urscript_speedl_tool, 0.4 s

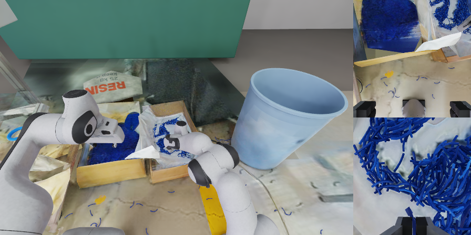R 4 1019 669, -8 100 -4, 74 9 66, 4. L -332 564 389, -2 100 -2, 100 2 0, 78. Camera 1099, 0 71 71, 100 1 0

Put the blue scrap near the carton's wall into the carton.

speedl(in_tool([0.015, 0.024, 0.094, -0.18, -0.04, -0.07]), a=5) # right
rq_move(165) # right
speedl(in_tool([0.000, 0.000, 0.000, 0.00, 0.00, 0.00]), a=5) # left
rq_move(0) # left
